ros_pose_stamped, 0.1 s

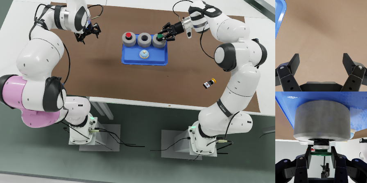R 591 -75 101, -22 87 -45, -97 -26 -3, 40. L 434 357 212, 0 0 -100, -56 83 0, 84. Camera -214 19 1117, 35 2 -94, 9 -100 1
right_pose: {position: {x: 0.5907, y: -0.0751, z: 0.1011}, orientation: {x: -0.679, y: 0.513, z: 0.409, w: 0.329}}
right_gripper: {position: 0.0404}
left_pose: {position: {x: 0.4341, y: 0.3571, z: 0.2124}, orientation: {x: -0.290, y: 0.957, z: 0.000, w: 0.001}}
left_gripper: {position: 0.0844}

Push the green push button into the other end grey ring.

right_pose: {position: {x: 0.5907, y: -0.0748, z: 0.1012}, orientation: {x: -0.679, y: 0.513, z: 0.409, w: 0.329}}
right_gripper: {position: 0.0064}
left_pose: {position: {x: 0.4342, y: 0.3571, z: 0.2124}, orientation: {x: -0.290, y: 0.957, z: 0.000, w: 0.000}}
left_gripper: {position: 0.0847}
